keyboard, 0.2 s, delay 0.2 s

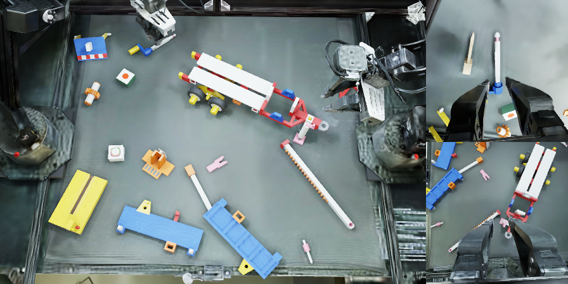R 233 725 363, -61 80 1, 2 0 100, 22. L -164 957 673, 1 99 -14, 65 -11 -75, 24. Camera 993, 0 93 35, 100 0 0

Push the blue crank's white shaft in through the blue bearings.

L> d1 f4 x1
